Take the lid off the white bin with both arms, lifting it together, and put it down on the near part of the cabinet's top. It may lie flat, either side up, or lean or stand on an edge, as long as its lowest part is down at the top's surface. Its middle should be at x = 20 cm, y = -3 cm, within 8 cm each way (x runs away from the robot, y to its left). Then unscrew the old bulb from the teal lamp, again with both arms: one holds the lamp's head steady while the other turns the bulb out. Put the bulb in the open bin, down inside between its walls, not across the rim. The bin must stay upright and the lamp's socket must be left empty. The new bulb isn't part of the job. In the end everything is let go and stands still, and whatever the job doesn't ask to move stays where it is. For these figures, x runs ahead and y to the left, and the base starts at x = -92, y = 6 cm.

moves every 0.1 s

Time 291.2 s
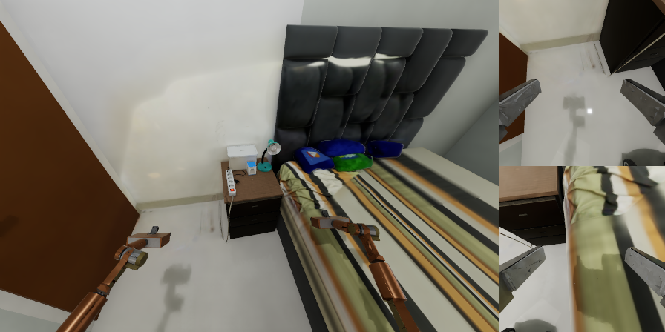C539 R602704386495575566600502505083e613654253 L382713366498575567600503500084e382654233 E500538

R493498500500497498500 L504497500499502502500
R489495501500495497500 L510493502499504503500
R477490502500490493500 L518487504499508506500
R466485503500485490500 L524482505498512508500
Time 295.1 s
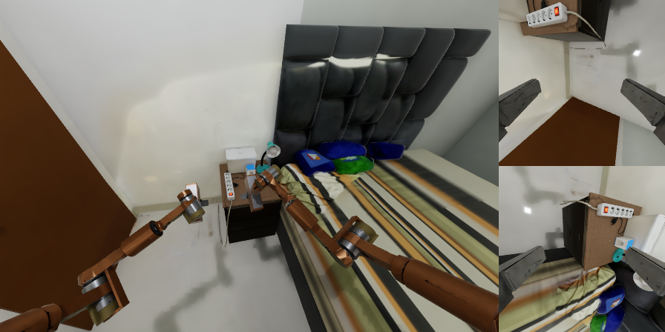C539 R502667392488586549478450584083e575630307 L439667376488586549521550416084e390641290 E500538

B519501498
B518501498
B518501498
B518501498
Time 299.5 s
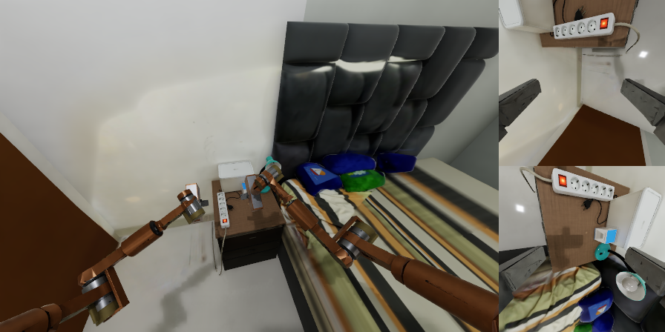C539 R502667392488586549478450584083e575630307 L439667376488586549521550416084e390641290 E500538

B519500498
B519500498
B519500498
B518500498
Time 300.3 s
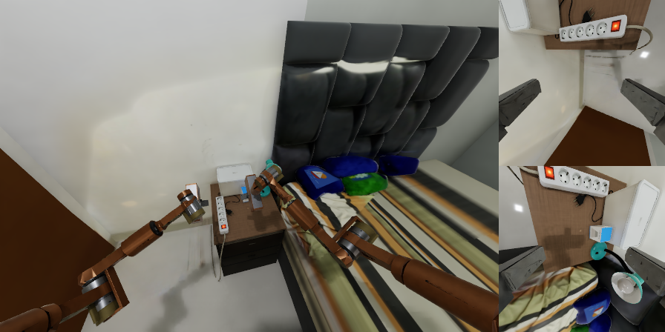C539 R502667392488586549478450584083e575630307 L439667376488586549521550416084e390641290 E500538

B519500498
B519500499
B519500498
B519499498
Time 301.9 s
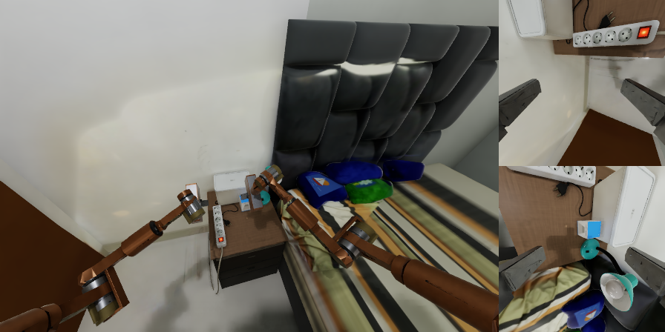C539 R502667392488586549478450584083e575630307 L439667376488586549521550416084e390641290 E500538

B519500498
B519499499
B519499499
B518499498
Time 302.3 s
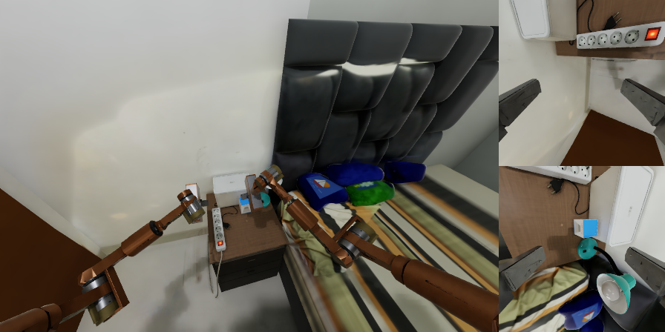C539 R502667392488586549478450584083e575630307 L439667376488586549521550416084e390641290 E500538

B518499498
B518500498
B518500498
B519500499
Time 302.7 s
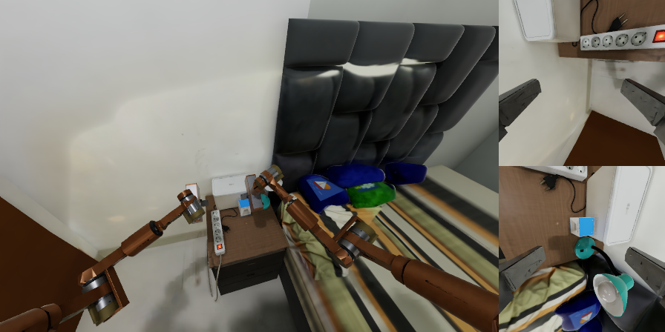C539 R502667392488586549478450584083e575630307 L439667376488586549521550416084e390641290 E500538

B519499499
B519499499
B519499498
B518499498
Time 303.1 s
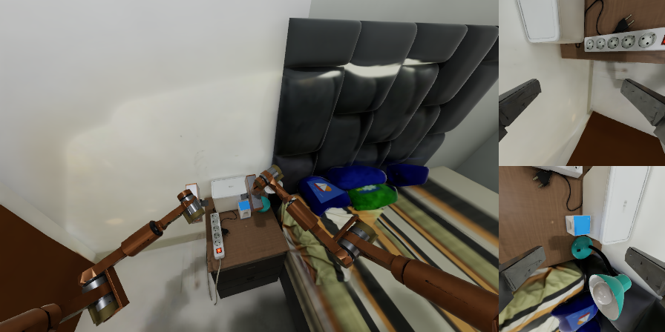C539 R502667392488586549478450584083e575630307 L439667376488586549521550416084e390641290 E500538

B518500498
B518500498
B519500498
B519499499
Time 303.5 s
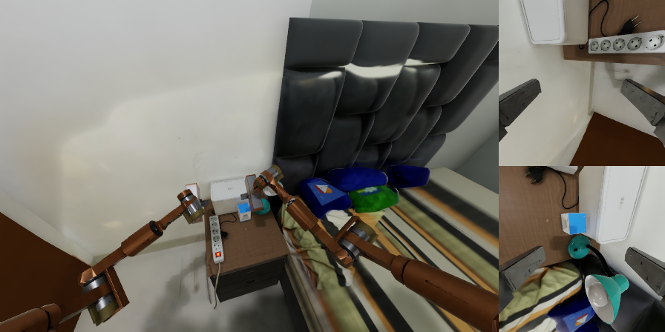C539 R502667392488586549478450584083e575630307 L439667376488586549521550416084e390641290 E500538

B519499498
B519499498
B518499498
B518500498
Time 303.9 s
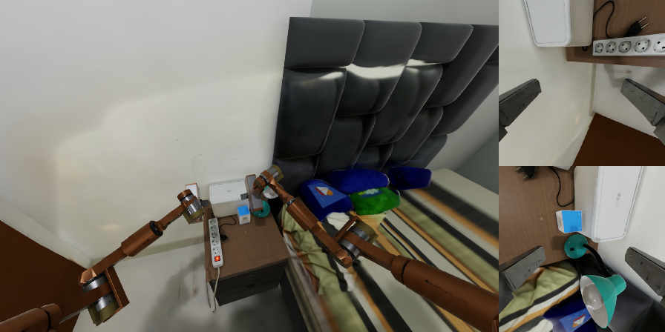C539 R502667392488586549478450584083e575630307 L439667376488586549521550416084e390641290 E500538

B518500499
B519500499
B519499498
B519499498
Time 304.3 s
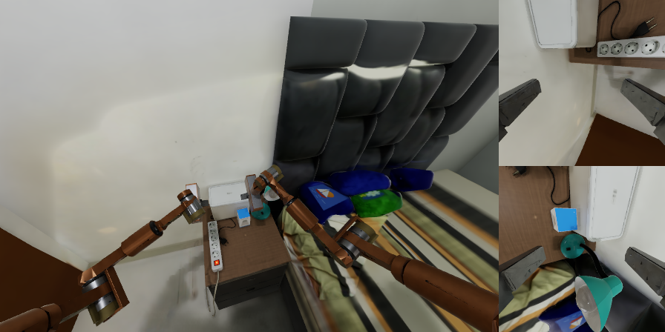C539 R502667392488586549478450584083e575630307 L439668376488586549521550416084e390641290 E500538

B519499498
B518499498
B518500499
B518500499
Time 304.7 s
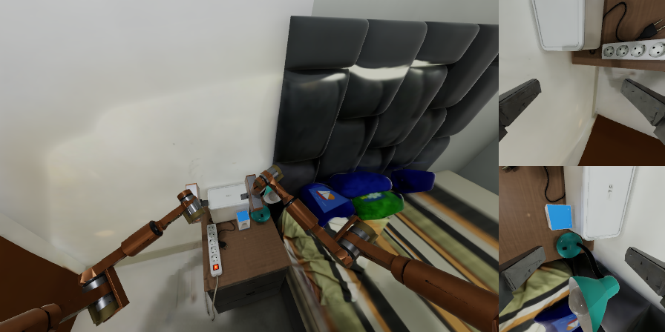C539 R502667392488586549478450584083e575630307 L439668376488586549521550416084e390641290 E500538

B518500498
B519499498
B519499498
B519499498
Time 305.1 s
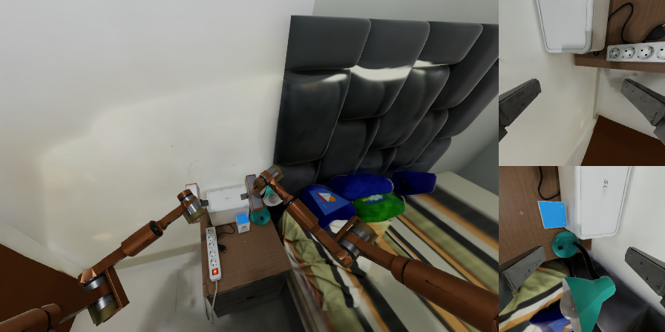C539 R502667392488586549478450584083e575630307 L439668376488586549521550416084e390641290 E500538

B519499499
B519500499
B518500498
B518500498
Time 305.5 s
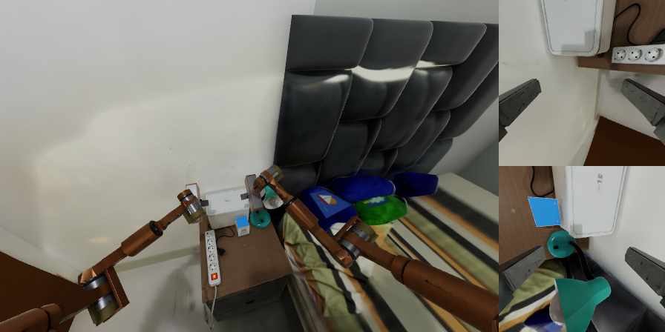C539 R502667392488586549478450584083e575630307 L439668376488586549521550416084e390641290 E500538

B518499498
B518499499
B519499499
B519499498
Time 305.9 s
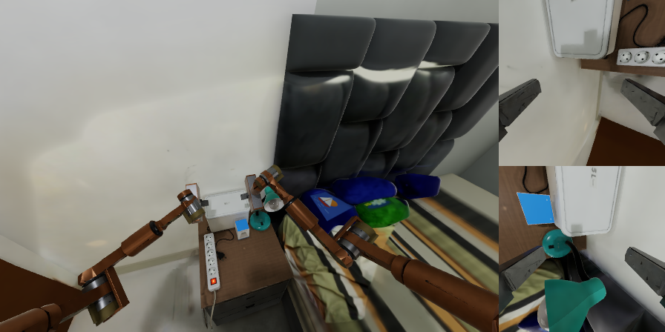C539 R502667392488586549478450584083e575630307 L439668376488586549521550416084e390641290 E500538

B519500498
B519500498
B519500498
B518499499
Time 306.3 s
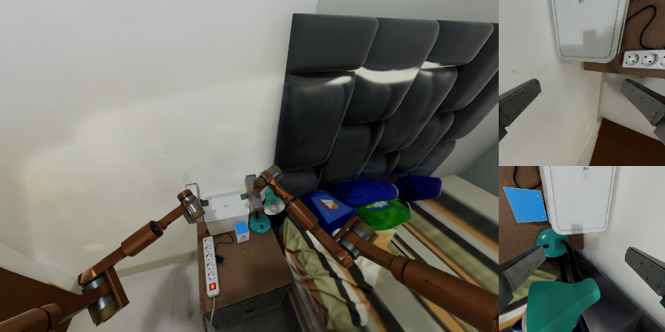C539 R502667392488586549478450584083e575630307 L439668376488586549521550416084e390641290 E500538

B518499499
B518499498
B519499498
B519500498
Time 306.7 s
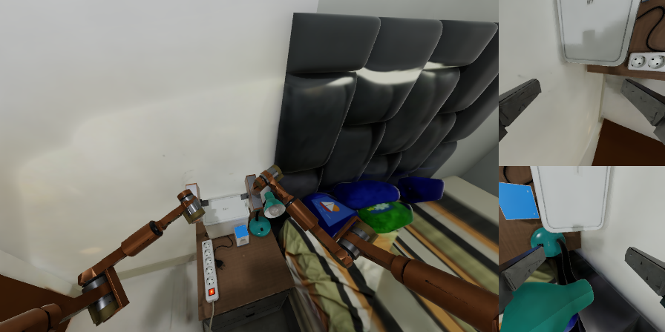C539 R502667392488586549478450584083e575630307 L439668376488586549521550416084e390641290 E500538

B514500499
B509499499
hold
hold
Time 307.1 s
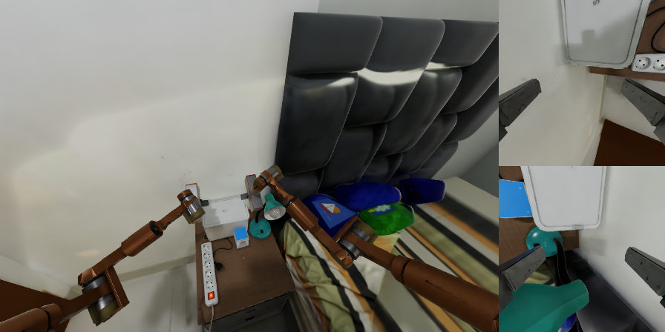C539 R502667392488586549478450584083e575630307 L439668376488586549521550416084e390641290 E500538

hold
hold
hold
R501504502499500500492 L499504501500500499492
R501508504499500500492 L497508503500500499492
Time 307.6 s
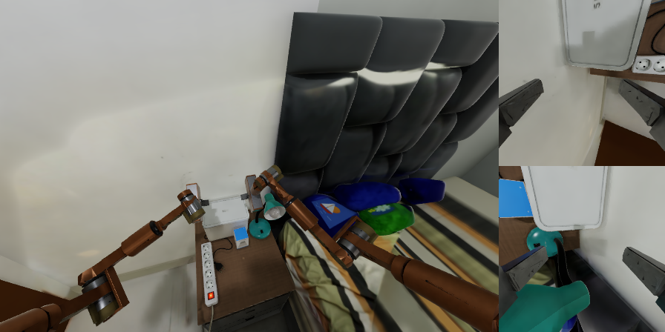C539 R502669392488587548479450584078e575629307 L439668376488586549521551416078e390641290 E500538

R500516508500500500477 L494515507500500500477
R501522512500500499479 L491523509499500500479
R501527515500500499466 L488529511499500500466
R501533516500500500470e492498498 L487533513500500500470
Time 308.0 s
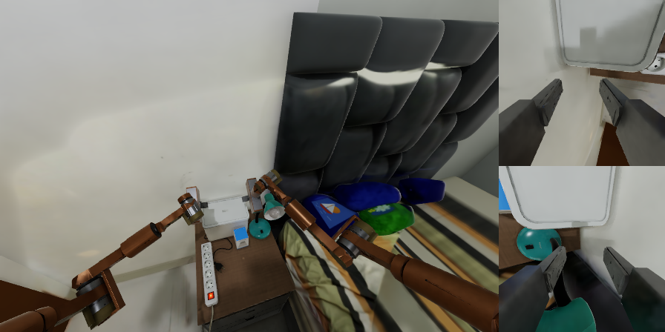C539 R503680398489587548479451584034e575629307 L436679381489586549521550416034e387641288 E500538

R501529515500500500471e491497499 L488530511500499500471
R501524512500501500479 L489525509500499500479
R500517508500500500486 L493518507500500500486
R499510506500500500490 L495512504500500500490
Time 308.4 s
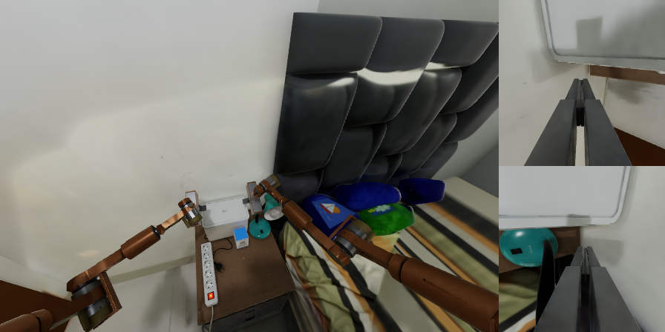C539 R504689402489587548479451584000e572628308 L431689384488587549521550416000e385642287 E500538

R500505503 L498505502
hold
hold
hold
R499502500 L500502500
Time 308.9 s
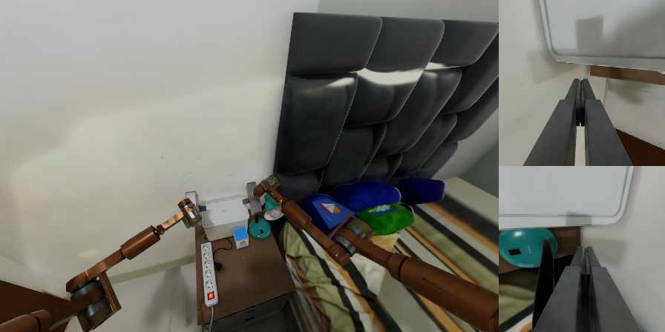C539 R504690403490587548479451585000e572627308 L431689384488587549521550416000e385642287 E500538

R499505500 L500505500
R498510499 L500510500
R496513499 L500514500500500501500
R494514498 L501514500
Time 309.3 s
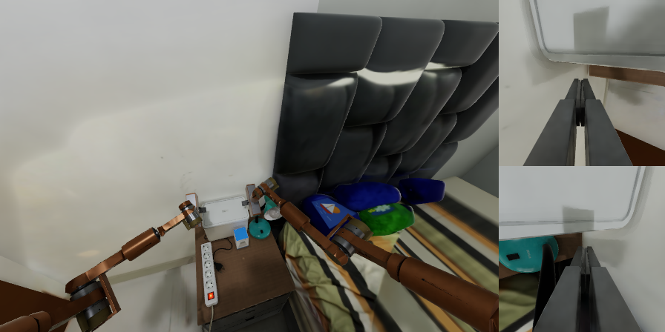C539 R502695402489587548479451585000e570627307 L431694385488586549521550416000e385643286 E500538

R493513498 L504513501
R492508498 L506508501
R491504498 L508504501
R492502499 L507502502
